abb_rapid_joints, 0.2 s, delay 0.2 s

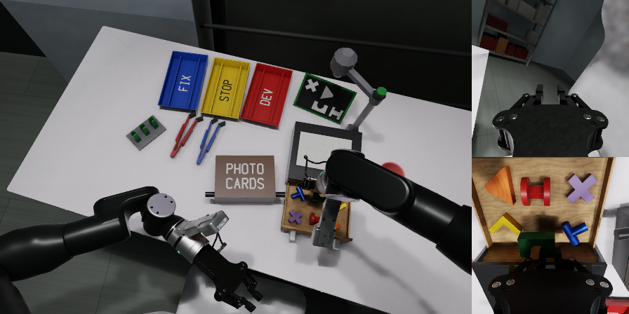R joints 92 39 -111 -101 -29 -26 56, 418 -156 66, 17 0 -98, -5 100 -1, 10. L joints -20 53 60 -115 -52 14 -59, 131 -48 167, -44 -90 -1, -80 39 46, 20. Camera 151 -11 855, 36 9 -93, 24 -97 0
T_ROB_R: MoveAbsJ [92.4,39.3,-110.5,-100.7,-29.4,-25.8,55.7], vmax, fine, tool0;
T_ROB_R: g_MoveTo 10.0;
T_ROB_L: MoveAbsJ [-19.9,53.5,60.3,-115.1,-52.4,14.4,-59.1], vmax, fine, tool0;
T_ROB_L: g_MoveTo 19.7;

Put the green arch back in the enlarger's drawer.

T_ROB_R: MoveAbsJ [90.7,38.3,-111.0,-99.1,-31.0,-25.6,54.2], vmax, fine, tool0;
T_ROB_R: g_MoveTo 0.0;
